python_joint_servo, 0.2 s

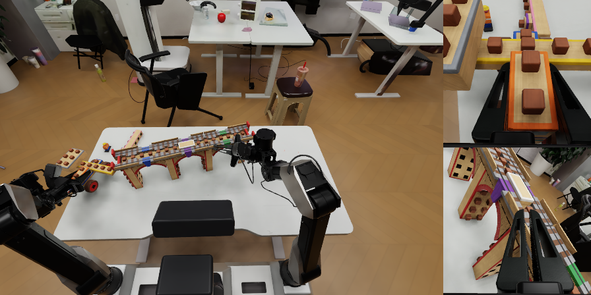R joints 19 111 -56 -46 54 -41, 375 -61 227, 28 96 -5, 80 -20 56, 5. L joints 44 109 -36 -35 -55 28, 360 473 111, 91 -29 -30, -29 -96 6, 31. Camera -86 -54 804, 62 -4 -78, -4 -100 1
right.servo_j([0.327, 1.941, -0.973, -0.811, 0.937, -0.722])
right.gripper.move(0.005)
left.servo_j([0.761, 1.894, -0.636, -0.618, -0.957, 0.484])
left.gripper.move(0.031)

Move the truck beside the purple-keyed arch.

left.servo_j([0.812, 1.785, -0.859, -0.291, -0.997, 0.538])
left.gripper.move(0.000)
